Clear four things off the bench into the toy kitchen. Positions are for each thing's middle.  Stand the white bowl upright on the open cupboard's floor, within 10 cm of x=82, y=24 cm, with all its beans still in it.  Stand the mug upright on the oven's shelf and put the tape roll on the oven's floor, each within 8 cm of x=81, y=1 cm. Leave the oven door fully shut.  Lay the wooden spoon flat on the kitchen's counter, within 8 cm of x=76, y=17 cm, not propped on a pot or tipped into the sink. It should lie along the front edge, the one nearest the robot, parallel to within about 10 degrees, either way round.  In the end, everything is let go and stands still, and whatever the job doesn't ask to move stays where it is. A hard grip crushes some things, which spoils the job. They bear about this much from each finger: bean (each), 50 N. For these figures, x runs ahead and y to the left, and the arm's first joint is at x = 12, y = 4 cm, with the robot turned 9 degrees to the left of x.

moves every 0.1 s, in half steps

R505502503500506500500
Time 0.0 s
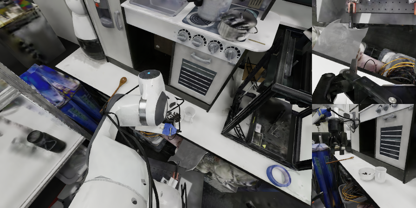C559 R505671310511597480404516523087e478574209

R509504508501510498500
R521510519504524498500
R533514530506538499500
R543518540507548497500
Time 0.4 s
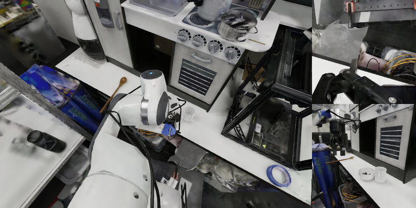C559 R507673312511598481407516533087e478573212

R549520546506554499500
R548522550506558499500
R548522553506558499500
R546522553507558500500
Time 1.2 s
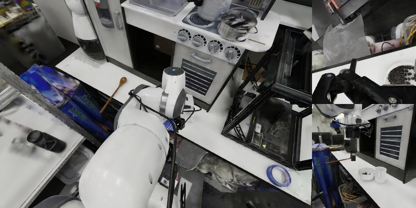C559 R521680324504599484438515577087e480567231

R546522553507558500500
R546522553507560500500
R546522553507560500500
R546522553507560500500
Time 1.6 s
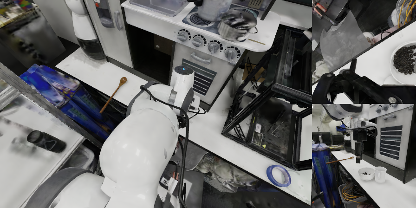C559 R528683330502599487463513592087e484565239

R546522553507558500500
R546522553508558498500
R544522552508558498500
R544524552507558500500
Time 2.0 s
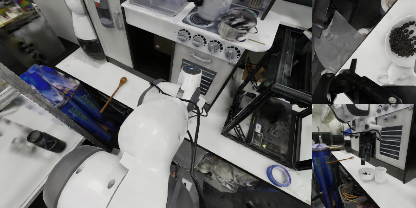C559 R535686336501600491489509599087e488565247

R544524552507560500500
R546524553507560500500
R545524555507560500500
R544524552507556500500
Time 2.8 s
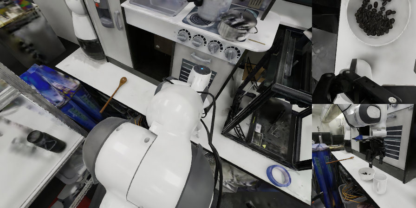C559 R546692347500600497537503593087e496566259

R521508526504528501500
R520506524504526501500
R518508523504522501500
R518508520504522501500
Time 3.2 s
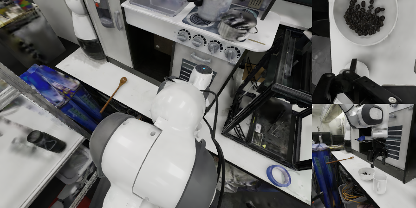C559 R548693350500600498547501588087e498567261

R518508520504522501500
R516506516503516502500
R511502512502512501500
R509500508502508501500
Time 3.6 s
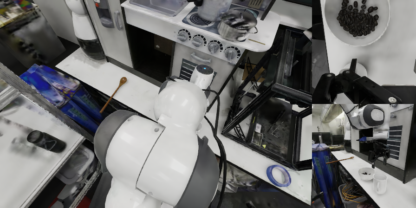C559 R549694351501600499552500586087e499567263

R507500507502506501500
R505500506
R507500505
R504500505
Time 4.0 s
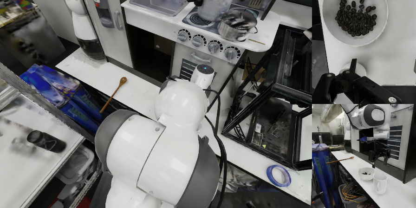C559 R550694352501600499553500585087e500567263

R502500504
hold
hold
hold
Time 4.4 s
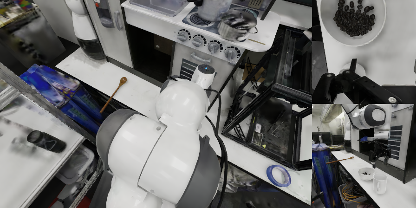C559 R550694352500600500554500584087e500568263

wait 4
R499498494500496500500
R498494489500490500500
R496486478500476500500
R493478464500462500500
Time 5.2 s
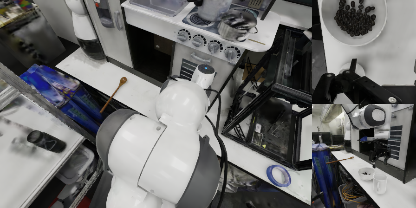C559 R550694352500600500550500587087e500567263

R491470450500452500500
R487462438500446500500
R485458431500442500500
R482458424497442501500
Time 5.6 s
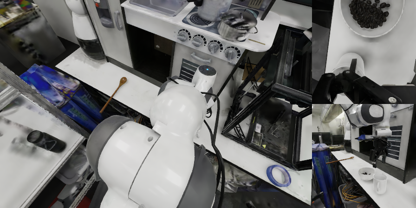C559 R550690348501600501527499596087e496566258

R480458423497440501500
R480460423497440501500
R482462427499440502500
R482466431498442503500
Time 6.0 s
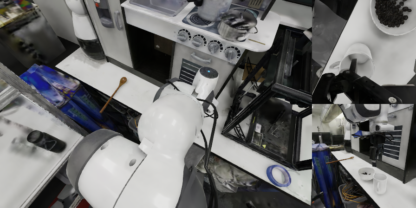C559 R549686340501600501499499600087e492565251

R484474438498442503500
R484478443498440503500
R485488451498440503500
R489492456498440503500
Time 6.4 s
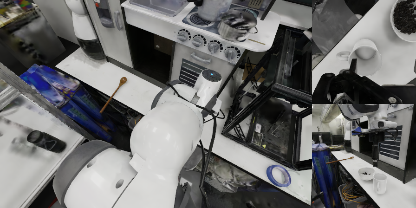C559 R550683335501600501472499596087e489565246

R493500461498440503500
R497504466499438502500
R502512472497438501500
R506516477497438501500
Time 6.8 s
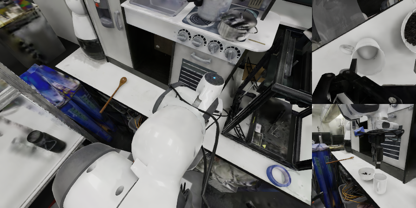C559 R550684332499600501447499585087e489565244

R513520482498438499500
R517526485499438497500
R520530489499440497500
R520530489498444496500
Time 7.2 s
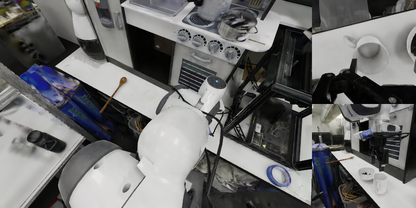C559 R552687331499600501426498567087e491565245

R516524491498454496500
R516522491498458496500
R515518493498460496500
R516518491498458496500
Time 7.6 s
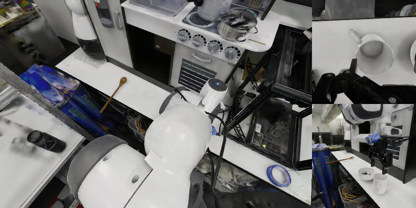C559 R554690330499600501415499553087e493565247

R512514494499468497500
R512512494499472497500
R509510494499476497500
R506506495498480496500
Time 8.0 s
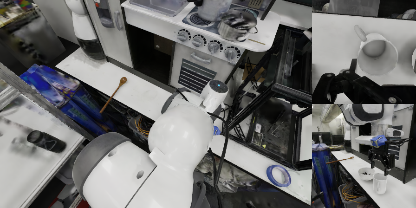C559 R555692330499600501410498544087e494565248

R505504496498484496500
R505504496498488496500
R505502496499490497500
R506502495499490497500
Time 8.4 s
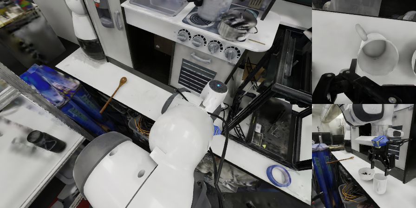C559 R556692330499600501409499541087e494565248

R503502495499492497500
R502502497
hold
hold
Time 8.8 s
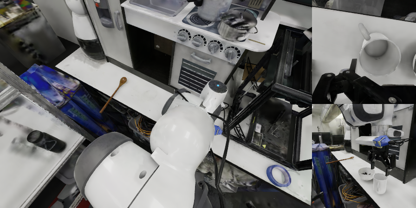C559 R556692330500600500407500538087e495565248

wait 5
R504510498
R511522495
R511538495
R508552496
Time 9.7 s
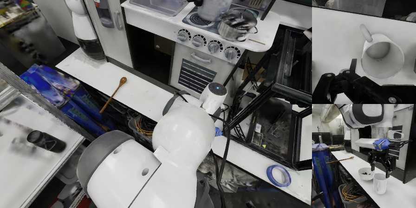C559 R557695329501600501407500538087e496565250

R506556499
R502554501
R502536504
R502520504
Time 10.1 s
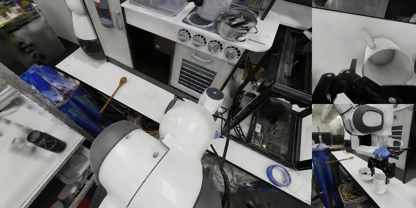C559 R557702328501600500407501538087e498566254

R502508504501502503460
R499502504501502503460
R499500504501502503460
R499500504501502503460
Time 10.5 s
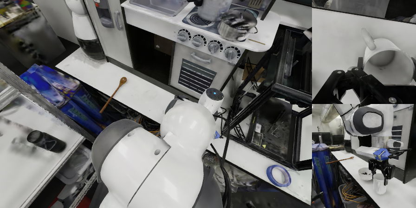C559 R557703328501600500407501538070e499566255

R499500504501502503460
R499500504501502503460
R499500504499500502460
hold
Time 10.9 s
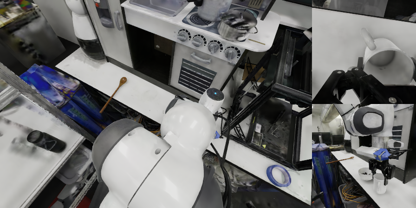C559 R558703329500600500408500538070e499566255

hold
hold
hold
R497490498
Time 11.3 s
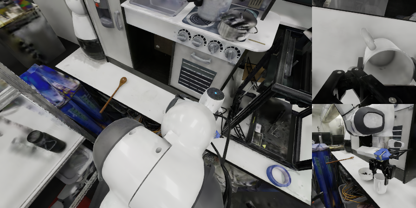C559 R558703329500600500408500538070e499566255

R497478498
R497446498
R498416499
R498390499
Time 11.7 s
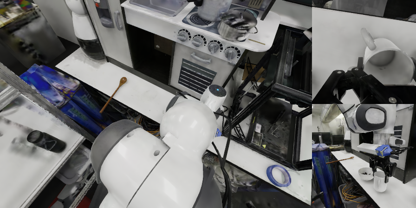C559 R558698330498600499408499538070e498566253

R498374496
R497392493
R497414491
R497448486
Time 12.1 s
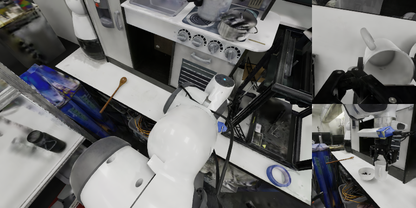C559 R557684330498600500407498538070e494565246

R499470487
R501484488
R502488489
R502488489
R502488489
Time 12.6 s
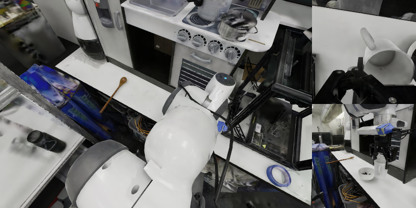C559 R557683330498600500407498537070e493565244

R502488489
R502490489
R501494491
R500498493
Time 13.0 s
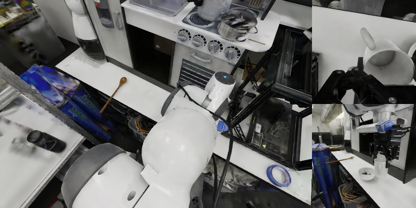C559 R558681329500600500407500537070e492565243

R499502494
R499504497
R501504498
hold
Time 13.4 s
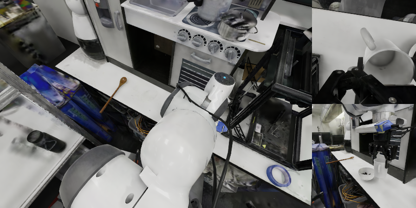C559 R557681329500600499408500538070e491565243

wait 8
R494502508501496498490
R486502513501490498490
R464502524503476499490
R444504535503462499490
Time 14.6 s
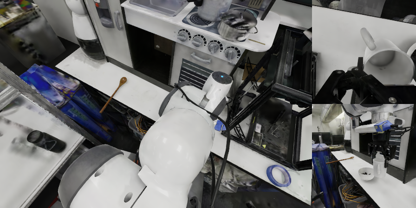C559 R555681330500600499406501533070e491565243

R427504542502450501490
R415504549502444501490
R413502549503442502490
R413502549503442502490
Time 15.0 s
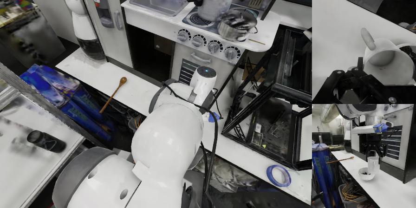C559 R544682337501600498400501508070e490565244

R413502549505442503490
R411502548504442505490
R410504550504442505490
R410504550504442505490
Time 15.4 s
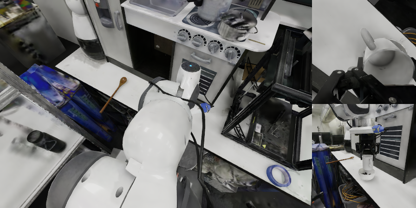C559 R532682343503600498402502479070e490565244

R408504553503442507490
R409506554503442507490
R410508557503442507490
R412508561502442508490
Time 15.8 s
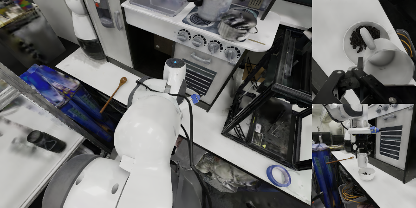C559 R520682349504600499412503452070e489565245

R411508562502442508490
R411506565502442508490
R410506567502442508490
R408508566500442507490
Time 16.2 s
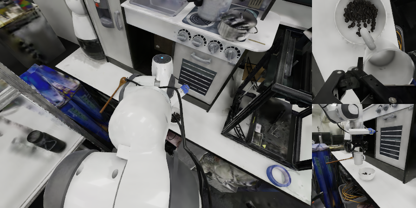C559 R508683356503600500430502429070e489565249

R410508564500444507490
R410510564500444507490
R419520558499450509490
R426532554499456509490
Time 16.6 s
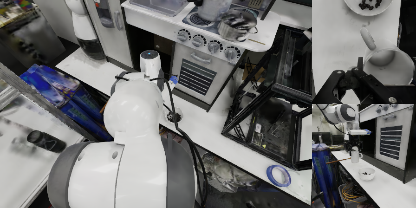C559 R496684362504600500451502413070e489565255

R446554543499468509490
R463568533500478507490
R476560525500486507490
R483556517500492507490
